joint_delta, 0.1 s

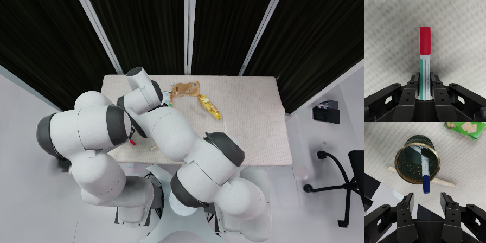R joints 89 30 -46 -106 20 103 -57, 354 147 175, -26 -27 -93, 71 -70 1, 42. L joints 2 9 12 -166 -20 175 116, 313 365 22, 0 0 -100, -80 60 0, 14. Camera -26 21 1139, 38 2 -93, 8 -100 1

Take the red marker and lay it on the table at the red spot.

R500496500497502500498501 L499493502495501498499486
